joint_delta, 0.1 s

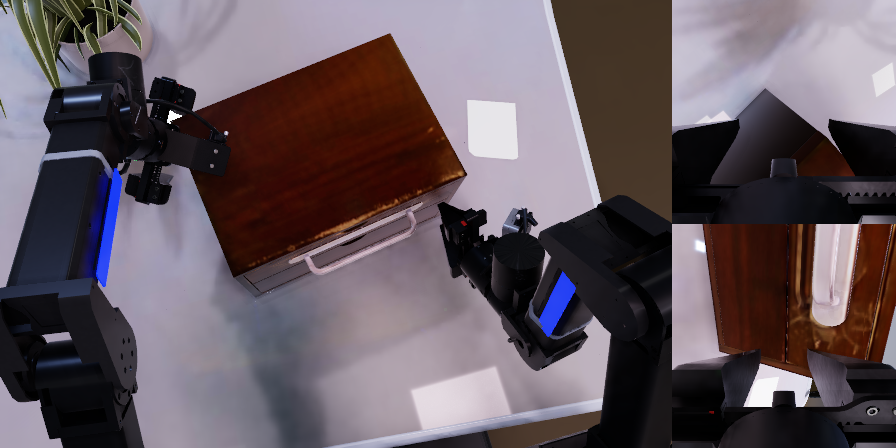R joints 10 122 18 81 -1 88, 360 -191 131, 86 19 -48, 47 9 88, 47. L joints -8 141 124 -48 8 112, 562 178 175, 30 -13 -95, 80 -50 32, 90. Camera 196 23 917, 24 -6 -97, -25 -97 0

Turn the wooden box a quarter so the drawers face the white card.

R489501513487498489501 L496476447502504499500
